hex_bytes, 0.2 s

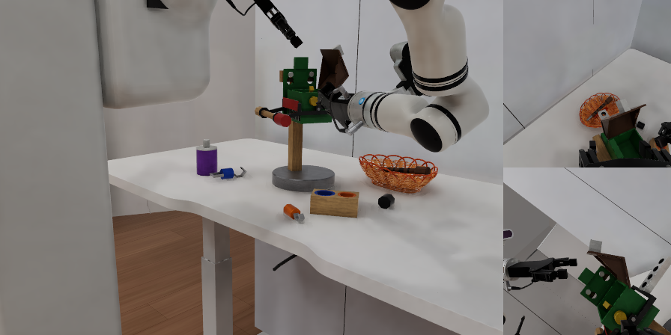R 136 89 880, -33 3 94, 61 77 20, 0. L 90 -31 1001, 66 75 -1, -5 3 -100, 63. Camera 282, 0 24 97, 100 0 0

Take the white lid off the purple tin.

800800800800800800FFF6D57B879C7B18848E7000
